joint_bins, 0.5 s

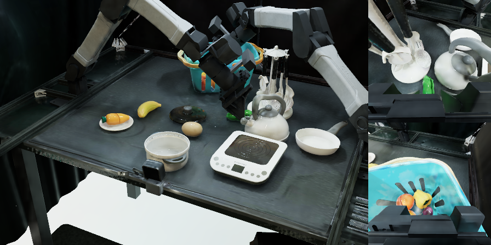R joints -42 150 140 -46 -33 -40, 284 76 42, -18 69 -70, 96 27 2, 39. L joints 12 127 93 -13 -14 -14, 52 -86 27, 27 -65 -71, -93 -38 0, 58. Camera -1070 -435 656, 79 37 -49, 42 -91 -1

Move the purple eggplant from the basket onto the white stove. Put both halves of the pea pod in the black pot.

128 127 126 129 127 127 135 128 129 129 126 128 128 200
